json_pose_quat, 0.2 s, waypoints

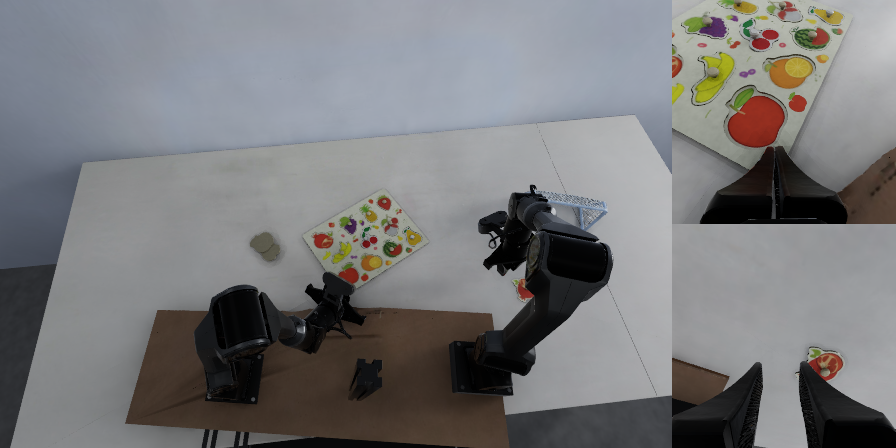R 224 -399 73, -24 -8 -97, 39 -92 -2, 26. L 191 14 16, 61 -41 -68, -55 -83 0, 0. Camera -98 40 976, 46 -1 -89, -3 -100 -1
{"right": {"position": [0.224, -0.399, 0.073], "rotation": [0.017, 0.971, 0.201, -0.129], "gripper": 0.026}, "left": {"position": [0.191, 0.014, 0.016], "rotation": [0.117, 0.878, -0.263, 0.384], "gripper": 0.000}}

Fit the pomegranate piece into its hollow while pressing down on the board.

{"right": {"position": [0.211, -0.432, 0.073], "rotation": [0.018, 0.976, 0.159, -0.148]}, "left": {"position": [0.184, 0.019, 0.007], "rotation": [0.109, 0.886, -0.266, 0.363]}}
